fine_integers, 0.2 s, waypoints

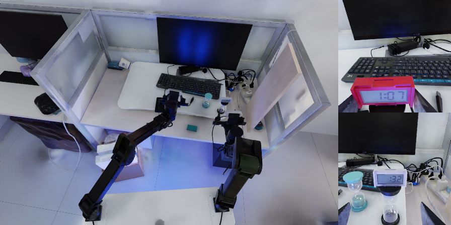R 442 -405 177, 99 -11 1, -11 -99 2, 81. L 589 -124 177, 97 -22 -12, -23 -97 -1, 62. Camera -103 -49 989, 57 -3 -82, -6 -100 0
44204,-40533,17694,21441,-1029,21680,8099,58881,-12401,17656,22318,-2670,19865,6207

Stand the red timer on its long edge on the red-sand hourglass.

44207,-40524,17703,21421,-1025,21697,8124,58819,-12577,17252,22259,-2678,19772,4782
